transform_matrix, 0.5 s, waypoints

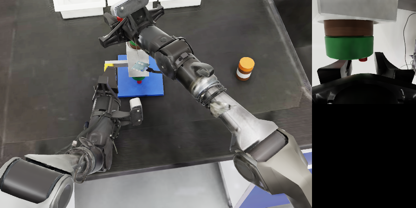R 639 60 234, 85 49 -19, -50 87 0, 37. L 541 90 126, 97 -23 1, -1 -1 100, 20. Camera 13 50 819, 52 -7 -85, -14 -99 0
right matrix: -0.170 -0.496 0.851 0.639 -0.096 0.868 0.487 0.060 -0.981 0.001 -0.195 0.234; gripper: 0.037
left matrix: 0.230 -0.009 0.973 0.541 0.973 -0.009 -0.230 0.090 0.011 1.000 0.007 0.126; gripper: 0.020

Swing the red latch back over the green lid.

right matrix: -0.167 -0.497 0.851 0.639 -0.095 0.868 0.488 0.060 -0.981 0.001 -0.192 0.236; gripper: 0.027
left matrix: 0.230 -0.007 0.973 0.542 0.973 -0.007 -0.230 0.090 0.009 1.000 0.005 0.126; gripper: 0.017
